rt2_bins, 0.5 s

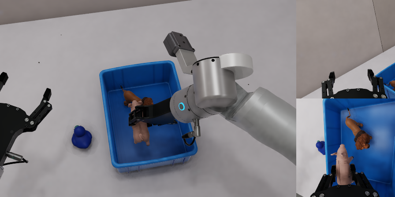R 555 0 99, 31 47 -82, 1 -87 -50, 30. L 597 194 217, 87 -47 11, -44 -87 -22, 72. Camera 211 53 750, 51 -10 -85, -20 -98 0

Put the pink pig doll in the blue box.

0 128 131 92 128 128 138 255 128 128 128 128 128 128 0
